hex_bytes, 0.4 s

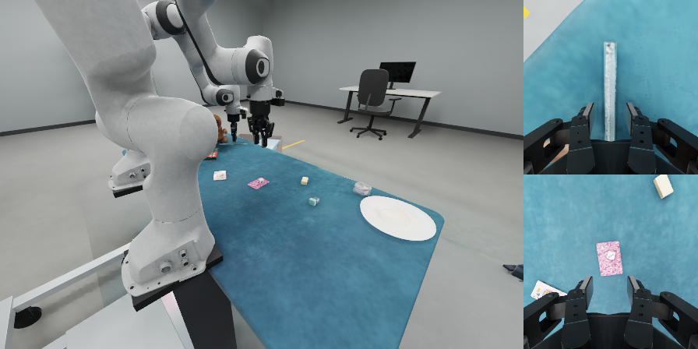R -6 259 729, 0 100 0, 62 0 -78, 40. L -174 407 1211, -2 100 -1, 3 -1 -100, 36. Camera 450, 0 49 87, 100 0 0

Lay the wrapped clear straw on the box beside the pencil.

8008008008008008008847FF7FB88A800800800928
